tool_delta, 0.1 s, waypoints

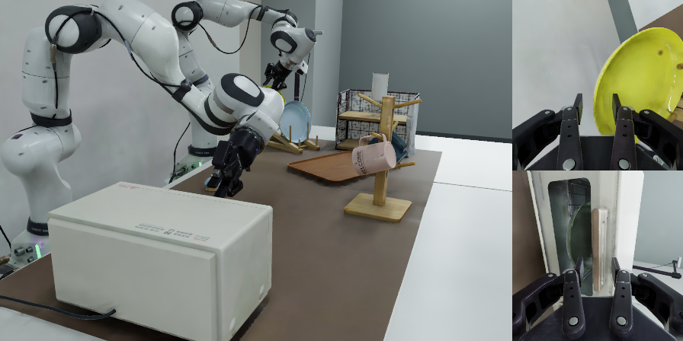R -86 348 966, -37 42 -83, -17 -91 -38, 39. L 52 299 2202, -49 69 53, 45 72 -52, 40. Camera 537, 0 30 95, 100 0 0

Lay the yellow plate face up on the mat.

R500500500500500500500 L498498503499501500478
